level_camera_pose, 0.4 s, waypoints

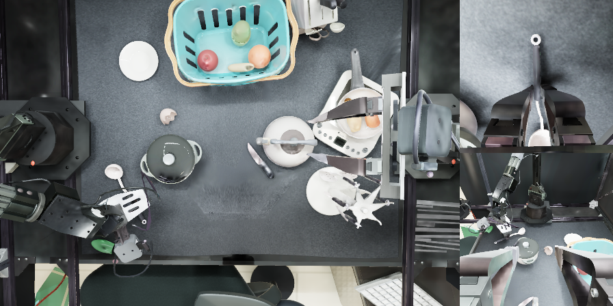R 106 437 -1, -92 39 0, 1 1 100, 40. L -267 789 -160, 0 100 0, -91 0 -41, 6. Camera 803, -3 100 -5, 100 3 0
R526609250408539500501501600040 L433697210500600500409500459006

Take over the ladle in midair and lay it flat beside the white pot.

L432698210499600501408500460026
